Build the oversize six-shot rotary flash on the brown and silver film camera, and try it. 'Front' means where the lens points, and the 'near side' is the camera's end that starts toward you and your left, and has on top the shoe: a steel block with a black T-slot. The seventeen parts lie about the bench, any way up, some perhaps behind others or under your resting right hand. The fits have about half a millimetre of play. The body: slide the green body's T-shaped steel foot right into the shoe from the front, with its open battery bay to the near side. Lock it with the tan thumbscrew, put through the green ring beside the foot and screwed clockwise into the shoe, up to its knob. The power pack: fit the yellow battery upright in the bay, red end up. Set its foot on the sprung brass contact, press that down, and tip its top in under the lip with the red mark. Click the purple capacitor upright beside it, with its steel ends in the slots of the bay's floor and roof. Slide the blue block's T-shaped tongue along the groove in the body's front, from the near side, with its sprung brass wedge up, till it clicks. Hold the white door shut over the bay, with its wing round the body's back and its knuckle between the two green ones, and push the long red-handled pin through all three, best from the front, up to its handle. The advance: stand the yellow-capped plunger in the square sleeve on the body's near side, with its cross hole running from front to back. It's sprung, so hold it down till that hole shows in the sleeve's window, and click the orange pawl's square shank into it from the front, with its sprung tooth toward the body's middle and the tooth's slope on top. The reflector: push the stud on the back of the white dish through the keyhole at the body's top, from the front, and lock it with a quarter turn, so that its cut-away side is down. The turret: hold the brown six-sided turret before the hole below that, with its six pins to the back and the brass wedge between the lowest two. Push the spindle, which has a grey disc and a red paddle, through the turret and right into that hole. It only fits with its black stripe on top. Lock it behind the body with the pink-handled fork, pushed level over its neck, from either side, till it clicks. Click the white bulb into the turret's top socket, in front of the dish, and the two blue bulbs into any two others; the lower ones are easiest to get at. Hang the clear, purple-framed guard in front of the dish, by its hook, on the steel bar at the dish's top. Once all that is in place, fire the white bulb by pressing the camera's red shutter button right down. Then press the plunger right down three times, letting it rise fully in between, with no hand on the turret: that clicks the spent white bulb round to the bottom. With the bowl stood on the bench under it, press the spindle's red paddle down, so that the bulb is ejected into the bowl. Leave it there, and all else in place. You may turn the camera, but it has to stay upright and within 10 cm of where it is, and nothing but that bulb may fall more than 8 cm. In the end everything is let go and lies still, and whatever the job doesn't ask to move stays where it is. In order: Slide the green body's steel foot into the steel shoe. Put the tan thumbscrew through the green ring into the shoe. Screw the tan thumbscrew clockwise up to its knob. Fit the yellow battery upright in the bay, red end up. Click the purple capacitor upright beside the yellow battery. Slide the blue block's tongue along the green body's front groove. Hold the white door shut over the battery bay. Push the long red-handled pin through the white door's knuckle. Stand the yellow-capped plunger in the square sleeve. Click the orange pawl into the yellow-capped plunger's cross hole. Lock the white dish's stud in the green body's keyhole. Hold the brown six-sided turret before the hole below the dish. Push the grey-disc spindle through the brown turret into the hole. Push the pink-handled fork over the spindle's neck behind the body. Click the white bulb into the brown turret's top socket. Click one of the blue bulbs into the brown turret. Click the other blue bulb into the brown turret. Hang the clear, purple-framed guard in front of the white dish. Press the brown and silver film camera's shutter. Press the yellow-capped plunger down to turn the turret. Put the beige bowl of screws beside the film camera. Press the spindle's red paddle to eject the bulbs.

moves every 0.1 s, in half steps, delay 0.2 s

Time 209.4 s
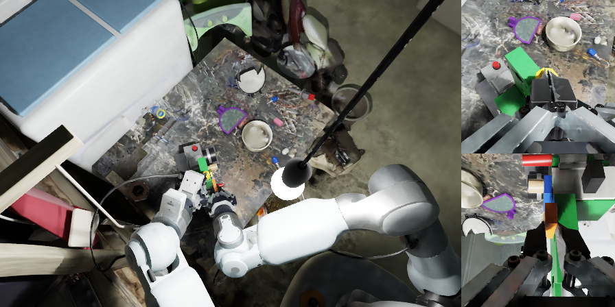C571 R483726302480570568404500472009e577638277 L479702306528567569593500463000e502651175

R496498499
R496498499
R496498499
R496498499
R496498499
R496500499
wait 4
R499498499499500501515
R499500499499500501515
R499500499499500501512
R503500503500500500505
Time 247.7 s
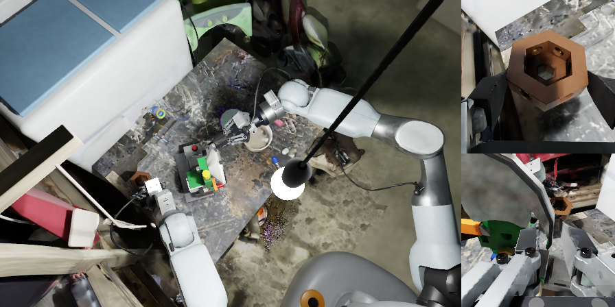C571 R479714330415526454453500588018e619673319 L418749309443558558582539541069e499674189

L528480496482526522490e494476478
L532484495482526519490
L530480495481526520490
L527484489479526522490
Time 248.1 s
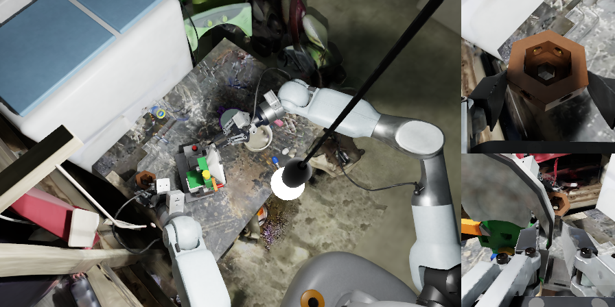C571 R479714330415526454453500588018e619673319 L423744309446558561581556519069e499668186

L529488486479526522490e498476476
L532492486481526520490e493482472
L533494485482524519490
L535494483481526520490
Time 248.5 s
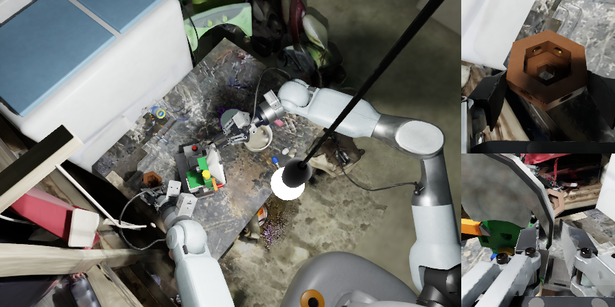C571 R479714330415526454453500588018e619673319 L428742306448558562572569495069e500661183

L532500478481526520490e501474476
L532504475481526520490e495482470
L533506473481526520490
L537504475481526520490
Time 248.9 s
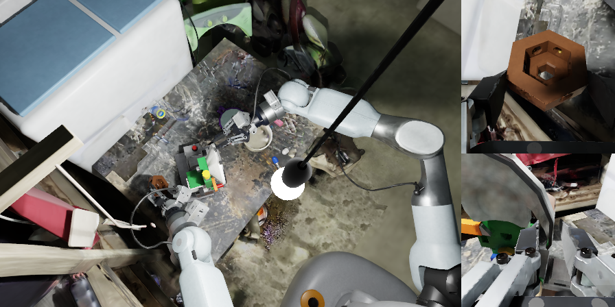C571 R479714330415526454453500588018e619673319 L435741302451559564555578470069e501655178

L534510469481526520490
L534514466479526522490e499482472
L534516461479524522490e493486466
L537516463482524519490
